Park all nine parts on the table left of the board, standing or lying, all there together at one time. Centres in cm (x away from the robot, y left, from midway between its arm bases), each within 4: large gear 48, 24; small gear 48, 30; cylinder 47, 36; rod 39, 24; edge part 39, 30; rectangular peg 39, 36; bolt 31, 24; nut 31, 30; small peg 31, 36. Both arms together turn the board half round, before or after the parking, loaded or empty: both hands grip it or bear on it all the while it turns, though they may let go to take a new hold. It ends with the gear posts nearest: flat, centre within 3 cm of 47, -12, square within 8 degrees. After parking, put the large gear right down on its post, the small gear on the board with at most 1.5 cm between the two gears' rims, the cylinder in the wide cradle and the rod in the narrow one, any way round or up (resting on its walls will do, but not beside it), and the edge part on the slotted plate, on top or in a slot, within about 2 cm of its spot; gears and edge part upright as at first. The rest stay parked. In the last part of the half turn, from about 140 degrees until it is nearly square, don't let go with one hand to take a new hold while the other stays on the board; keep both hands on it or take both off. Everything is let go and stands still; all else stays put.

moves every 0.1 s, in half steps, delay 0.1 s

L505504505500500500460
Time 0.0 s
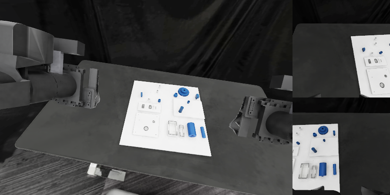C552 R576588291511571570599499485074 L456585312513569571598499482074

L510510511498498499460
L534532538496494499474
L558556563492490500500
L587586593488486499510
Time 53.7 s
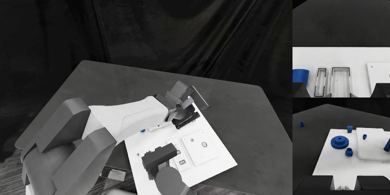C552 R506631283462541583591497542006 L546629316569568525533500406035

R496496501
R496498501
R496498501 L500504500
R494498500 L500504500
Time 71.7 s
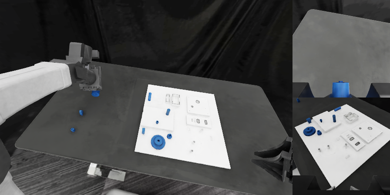C552 R594612276444559559573501568030 L438618349490576564599503512029

L456552509505512497490
L491574512505514497490
L516584517505514497490
L520586520503512497490
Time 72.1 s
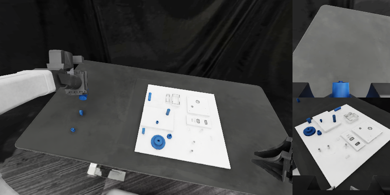C552 R594612276444559559573501568030 L430625347490576565599503511029

L519574523503510497490
L518558519501508496490
L518540517501508496490
L518530517501508498490
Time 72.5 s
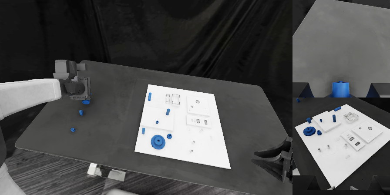C552 R594612276444559559573501568030 L430632349491575566599503510029

L517530513499508498490
L516534508497506497490
L515534506497506497490
L517536505495506497490
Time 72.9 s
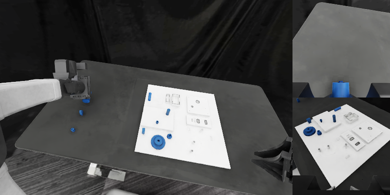C552 R594612276444559559573501568030 L430632350492573567599502510029

L514532502495506497490
L513518499496504499490
L510502503
L507496504
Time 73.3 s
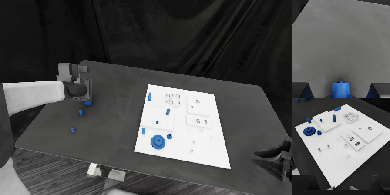C552 R594612276444559559573501568030 L431636349493576565600502508029

L503496503
L499496502
L499496502
L498496501
L498496501
L499496502
L499496502
L499496502
L499496502
L499496502
L498496501
L499496502500500500516
L499496502500500500516
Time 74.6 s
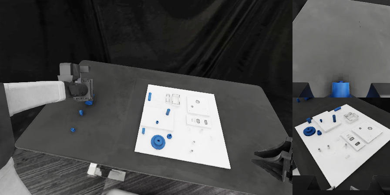C552 R594612276444559559573501568030 L432636350494575565600501507030

L499496502500500500515
L499496502
L499496502
L499496502
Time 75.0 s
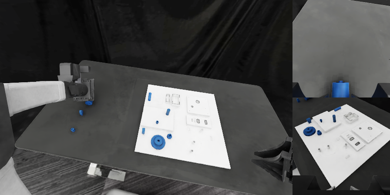C552 R594612276444559559573501568030 L432636350494575565600501507043

hold
hold
L499488496
L499478489
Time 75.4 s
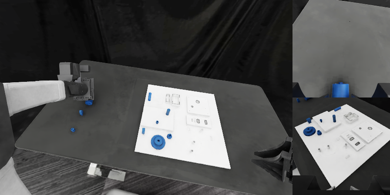C552 R594612276444559559573501568030 L432635350494575566600501507043

L500442477
L501406465
L516396461500504500500
L530404464502506501500
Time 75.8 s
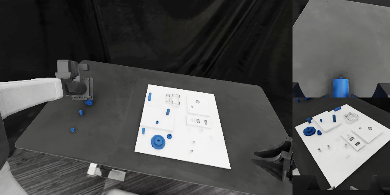C552 R594612276444559559573501568030 L432627347494576565600502507043

L576446447498518501500
L614488426489526501500
L644514405483532502500
L652526391479534503500
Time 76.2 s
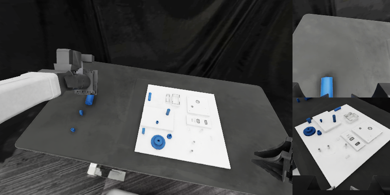C552 R594612276444559559573501568030 L450618343504573568600501492043

L648524390481532503500
L643518395483530504500
L638514397484526504500
L638514399486526505500
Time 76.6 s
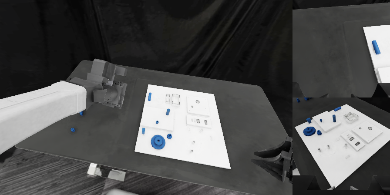C552 R594612276444559559573501568030 L479620329519578560595501468043

L636514399486526505500
L634512405486524505500
L634512413486524505500
L638512422486524505500
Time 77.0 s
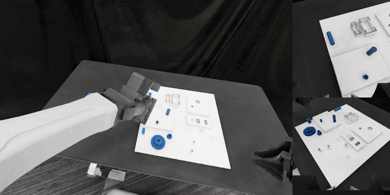C552 R594612276444559559573501568030 L509619312533580551584500446043

L629522426486522507500
L616528427485520511500
L574528445487512511500
L540524465489504510500
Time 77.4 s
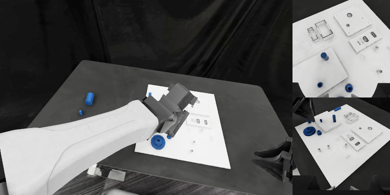C552 R594612276444559559573501568030 L531620302540581542574498433043

L503522482491496510500
L485520494494492509500
L482522497494492509500
L480522499494492509500
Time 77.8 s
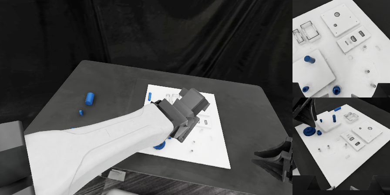C552 R594612276444559559573501568030 L533620300540582541573498432043

L480522499494492509500
L482520499494492507500
L486518498496494507500
L490512499497496505500
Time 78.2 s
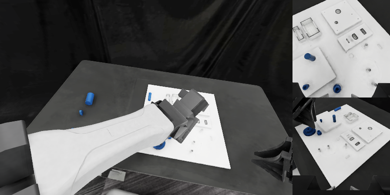C552 R594612276444559559573501568030 L532622300538584540574498433043

L491508502
L496502501
L499498504
L501496504
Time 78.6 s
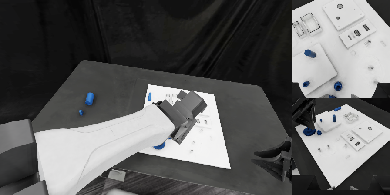C552 R594612276444559559573501568030 L531623299536585539575499434043

L501496504
L501496504
L501498504
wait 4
L505506503502500499500
L510512509
L510532511502500501500
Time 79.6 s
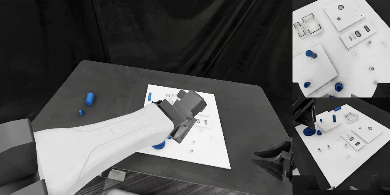C552 R594612276444559559573501568030 L531624300535585539575499434043

L511550513499500502500
L512552516
L512546516502500501500
L509532513502500499500
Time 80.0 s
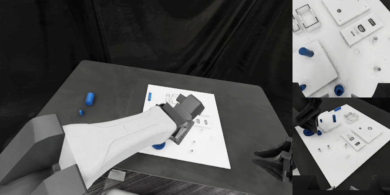C552 R594612276444559559573501568030 L531632300532588537575500434043

L504524507502502499500
L504512507
L504508507
L503508505
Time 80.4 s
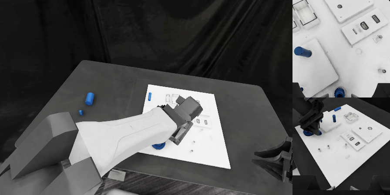C552 R594612276444559559573501568030 L531633301531588537576500434043

L503508503
L503508503
L502510501
L499510498
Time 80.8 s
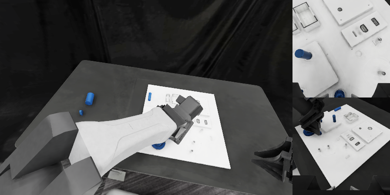C552 R594612276444559559573501568030 L532633302533586538575500434043

L495510497
L497506497
L499504498
hold
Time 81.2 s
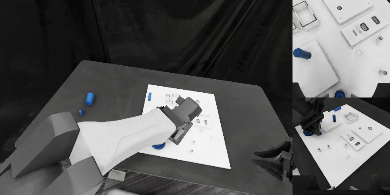C552 R594612276444559559573501568030 L532634302533587538575500434043

hold
L499500498499500502460
L501500498499500502460
L501500498499500502470
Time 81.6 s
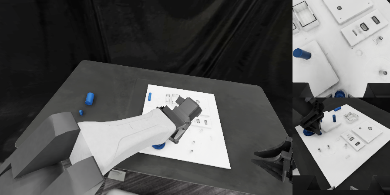C552 R594612276444559559573501568030 L531634302533587538575501434012

L501500498499500502488
L501500498500500500489
L501500498500500500489
L497488495
L494478492
L483442485
L473408478
L449398491500494500490
L435392512503488497490
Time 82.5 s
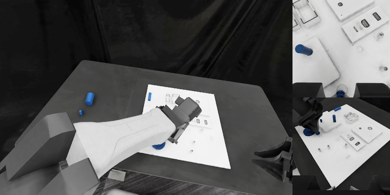C552 R594612276444559559573501568030 L527629300530588537576501434012

L402414551503478495490
L371440576503470497490
L345464586501466498490
L336476581500468500490
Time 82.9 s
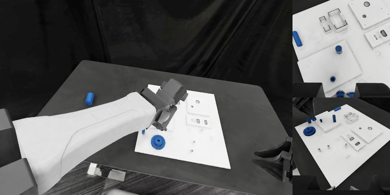C552 R594612276444559559573501568030 L507623314523587544587502450012

L344476575501470498490
L354470578502472494490
L360466579504474493490
L361466584504474493490
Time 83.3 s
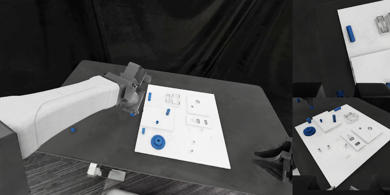C552 R594612276444559559573501568030 L483624327513588546595503468012

L363464589506474493490
L367468598505472495490
L378484588503476495490
L390496575499478496490
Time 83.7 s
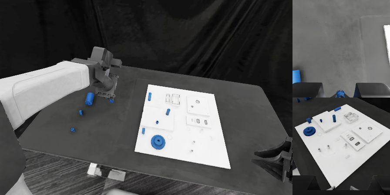C552 R594612276444559559573501568030 L458621344504586551599503487012

L429520544497486495490
L460536525497494495490
L492550508
L508558508503504495490
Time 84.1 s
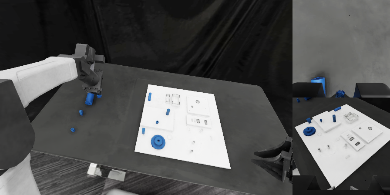C552 R594612276444559559573502568030 L446628349500587549600503496012

L513548507505504495490
L512534509505504495490
L512512516507504496490
L512500518509504496490
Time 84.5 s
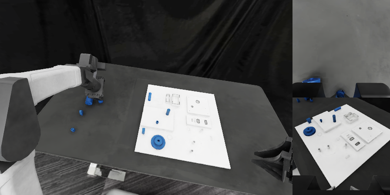C552 R594612276444559559573502568030 L446636348500588547600502496012

L513496514509504496490
L510498509505504495490
L509498506505504495490
L511498505503504495490
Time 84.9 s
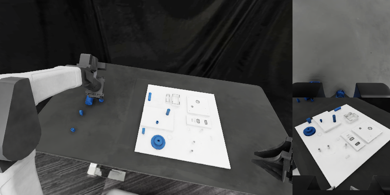C552 R594612276444559559573502568030 L446636349500587549600502496012

L511498505503504497490
L512498503503504497490
L510498503
L506498502
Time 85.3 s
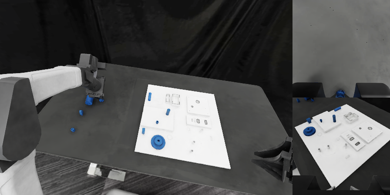C552 R594612276444559559573502568030 L447636350501587550600501495012

L504498501
L503496503
L501496502
hold
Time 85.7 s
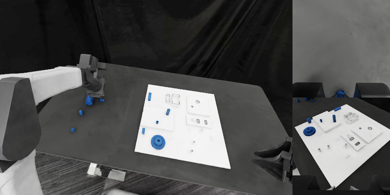C552 R594612276444559559573502568030 L447636350502587550600501494012

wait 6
L500496500500500500516
L500498500500500500516
L500496500500500500515
hold
hold
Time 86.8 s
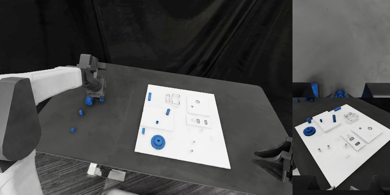C552 R594612276444559559573502568030 L447636350502587550600501494026

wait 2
L501486496
L500474492
L499436481
L499398471
L510386461
L525388461507500498500
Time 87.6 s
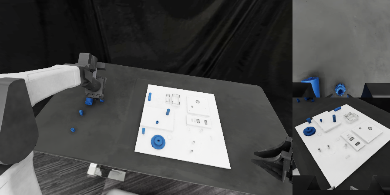C552 R594612276444559559573502568030 L448627346502587549600501494026

L560420435507500498500
L591456406501500496500
L615486375495498497511
L624492371495494495511
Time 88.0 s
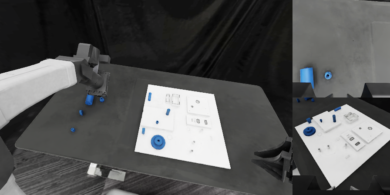C552 R594612276444559559573502568030 L465619332508586550599498486035

L621486376499490496506
L616478381503486495500
L610476386503484495500
L604480386503482495500
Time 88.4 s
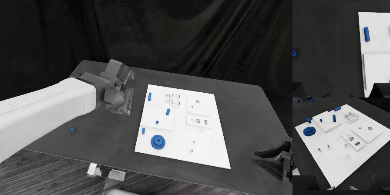C552 R594612276444559559573502568030 L486617315513586550598495482038

L582496408501480496500
L558510426498478499500
L528534470498478501500
L510554501499478504500
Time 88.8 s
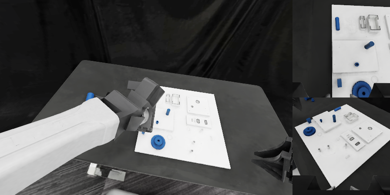C552 R594612276444559559573502568030 L503616301517585551598491481038

L496556514498482506500
L492548514498484506500
L491526512501488502500
L493512513504490499500
